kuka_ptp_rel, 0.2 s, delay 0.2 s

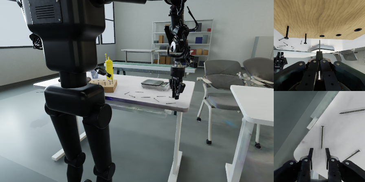R joints 68 -51 -45 70 -3 17 -17, 247 -459 45, 1 0 -100, 78 63 0, 26. L joints -33 27 -11 -86 -47 3 1, 336 29 99, 42 -72 -55, 87 50 0, 1. Camera -575 -596 339, 87 39 -31, 41 -91 0

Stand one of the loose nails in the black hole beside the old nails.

R: PTP_REL {A1 -1.02, A2 0.91, A3 0.07, A4 -1.29, A5 0.23, A6 0.15, A7 0.61}
R: GRIP(26.1)
L: PTP_REL {A1 0.06, A2 -0.39, A3 0.11, A4 0.93, A5 0.06, A6 -0.41, A7 0.28}
L: GRIP(0.0)
